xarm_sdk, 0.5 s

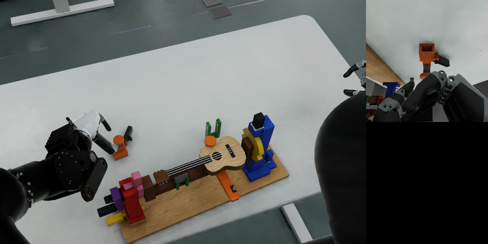R 441 -319 205, 44 90 -8, 89 -41 21, 33, tips -46 122 179, -51 176 197, -52 124 145, -72 130 134, -91 136 124. L 520 203 80, 12 -70 -71, 99 17 0, 45, tips 51 106 185, 54 185 196, 55 125 144, 76 130 135, 96 133 126. Camera -14 172 858, 56 -15 -82, -26 -97 0
right.set_servo_cartesian([441.2, -319.2, 204.8, 110.6, -77.2, 134.0])
right.set_gripper_position(301)
right.move_thumb(-46.3, 121.6, 179.0)
right.move_index(-51.0, 176.2, 196.6)
right.move_middle(-52.4, 124.5, 144.9)
right.move_ring(-71.6, 130.1, 133.8)
right.move_little(-90.9, 136.1, 123.7)
left.set_servo_cartesian([519.5, 202.6, 79.9, 179.9, 44.9, 99.6])
left.set_gripper_position(407)
left.move_thumb(51.3, 105.8, 185.5)
left.move_index(54.2, 184.9, 196.1)
left.move_middle(55.1, 125.0, 144.0)
left.move_ring(75.9, 129.7, 135.3)
left.move_little(96.2, 133.3, 126.4)

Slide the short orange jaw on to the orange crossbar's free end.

right.set_servo_cartesian([441.0, -319.2, 204.7, 110.4, -77.2, 134.2])
right.set_gripper_position(330)
right.move_thumb(-46.2, 122.2, 178.8)
right.move_index(-51.0, 176.0, 196.6)
left.set_servo_cartesian([520.5, 196.4, 70.5, 179.8, 44.8, 99.6])
left.set_gripper_position(460)
left.move_thumb(51.3, 106.0, 185.5)
left.move_index(54.3, 184.5, 196.1)
